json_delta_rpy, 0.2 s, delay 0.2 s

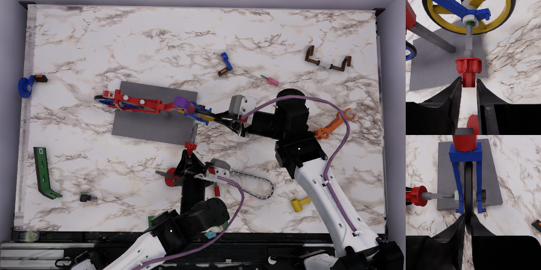R 406 -49 149, 24 92 -29, 97 -25 2, 10. L 310 28 115, 93 -6 -37, -23 -87 -43, 16. Camera 301 0 853, 8 -1 -100, 0 -100 1

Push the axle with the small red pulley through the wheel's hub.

{"right": {"grip": 0.00}, "left": {"position": {"x": 4.7, "y": -1.9, "z": -0.1}, "rotation": {"roll": -0.2, "pitch": -0.3, "yaw": 0.2}, "grip": 0.00}}
